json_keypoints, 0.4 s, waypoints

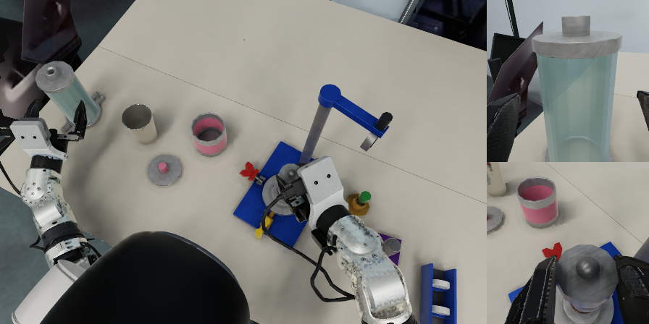R 318 9 153, 46 78 -43, 86 -51 0, 38. L 231 467 103, 86 49 11, 50 -87 -1, 82. Camera 92 -37 697, 34 21 -92, 52 -85 0
{"right": {"points": [263.3, -84.4, 204.8, 293.2, 23.3, 152.5, 343.1, -6.0, 152.7]}, "left": {"points": [127.4, 408.2, 89.5, 256.4, 422.7, 102.4, 205.7, 511.6, 103.4]}}

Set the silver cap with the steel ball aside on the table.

{"right": {"points": [225.0, -92.7, 212.2, 257.5, 13.6, 160.2, 301.8, -12.3, 160.3]}, "left": {"points": [91.6, 378.1, 100.5, 221.7, 377.3, 112.7, 181.4, 472.5, 110.4]}}
